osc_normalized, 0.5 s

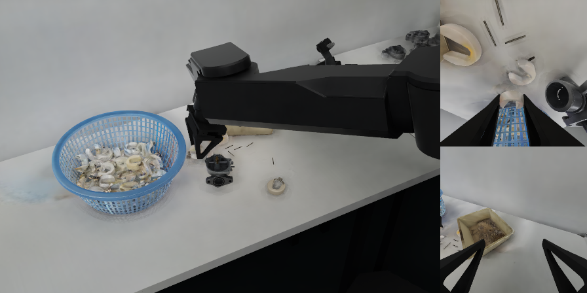R 445 -225 113, 94 1 -35, 1 -100 1, 99. L 537 64 34, 13 22 -97, -84 54 1, 38. Camera -98 795 839, 48 -61 -64, -79 -62 0

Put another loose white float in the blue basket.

[0.000, 0.000, 0.000, 0.000, 0.000, 0.000, -0.98, 0.077, 0.102, 0.492, -0.279, -0.112, 0.443, 0.72]
